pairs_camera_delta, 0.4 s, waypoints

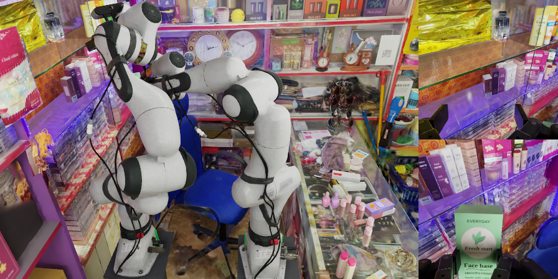R -330 -243 1478, -61 15 78, 72 -30 62, 46. L -407 -346 1205, -69 7 72, 64 -42 64, 89. Camera 1111, -5 -85 -52

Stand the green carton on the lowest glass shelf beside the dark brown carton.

R: position x=-192 y=+7 z=-51 rotation rx=+9.1 ry=-17.8 rz=-2.6 grip=-40 | L: position x=+0 y=+0 z=+0 rotation rx=-0.1 ry=+0.0 rz=+0.0
